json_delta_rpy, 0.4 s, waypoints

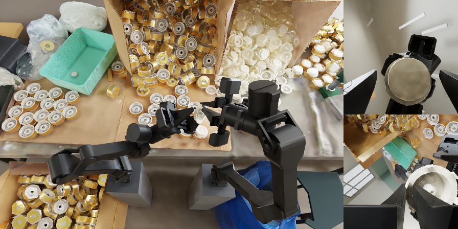R 121 -85 427, 57 67 -48, -70 9 -71, 6. L 110 -68 400, 18 -77 60, -28 55 79, 78. Camera -196 4 940, 48 1 -88, 4 -100 1

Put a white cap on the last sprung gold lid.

{"right": {"rotation": {"roll": 0.3, "pitch": 0.3, "yaw": 0.1}, "grip": 0.01}, "left": {"rotation": {"roll": 0.0, "pitch": 0.1, "yaw": -0.1}, "grip": 0.62}}
